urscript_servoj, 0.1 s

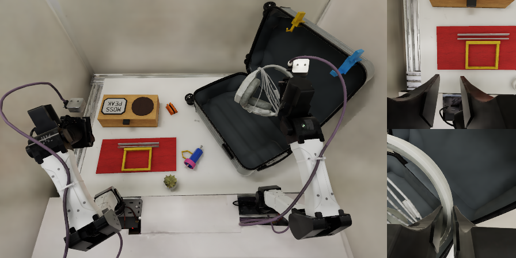R joints 5 60 76 -32 31 -13, 309 -370 386, 87 -44 -23, -35 -87 35, 13. L joints 30 55 77 -73 18 22, 192 369 279, 67 3 -74, 3 -100 -1, 31. Camera -180 5 950, 52 -2 -86, -2 -100 2
servoj([0.0847, 1.0429, 1.3191, -0.5591, 0.5415, -0.2227]) # right
rq_move(217) # right
servoj([0.5263, 0.9608, 1.3377, -1.2756, 0.3155, 0.3812]) # left
rq_move(164) # left

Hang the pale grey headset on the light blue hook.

servoj([0.0668, 0.9629, 1.2503, -0.2560, 0.5863, -0.5002]) # right
rq_move(255) # right
rq_move(162) # left
